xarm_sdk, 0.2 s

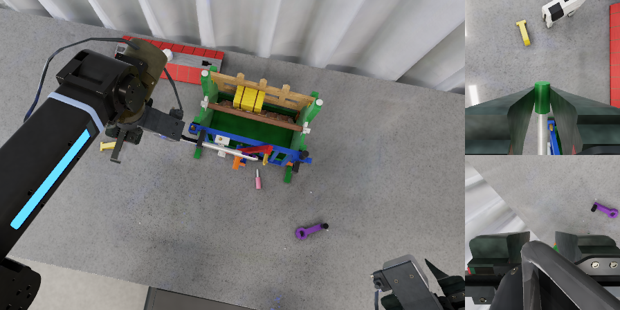R 290 -316 258, 65 -12 -75, -52 66 -55, 36. L 465 216 172, 7 26 -96, 99 -9 5, 17. Camera 311 -16 768, 21 3 -98, 18 -98 1
right.set_servo_cartesian([289.7, -315.7, 258.1, -144.1, 21.4, -127.2])
right.set_gripper_position(359)
left.set_servo_cartesian([464.8, 215.8, 172.2, 177.3, -15.6, 85.6])
left.set_gripper_position(167)

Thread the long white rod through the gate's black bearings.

right.set_servo_cartesian([289.5, -315.7, 258.1, -144.1, 21.4, -127.2])
right.set_gripper_position(366)
left.set_servo_cartesian([465.9, 206.8, 170.1, 177.2, -15.0, 85.8])
left.set_gripper_position(0)
